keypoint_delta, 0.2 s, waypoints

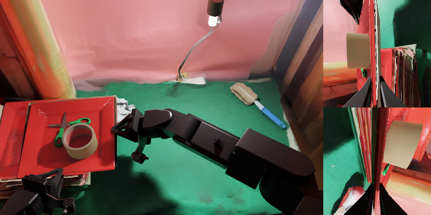R -130 815 469, -90 42 12, -42 -91 -1, 9. L -269 812 335, 34 42 84, 3 89 -45, 12. Camera 925, 0 83 56, 100 0 0

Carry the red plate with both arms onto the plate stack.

R420498512492486496500502494 L423502509488480516487502503
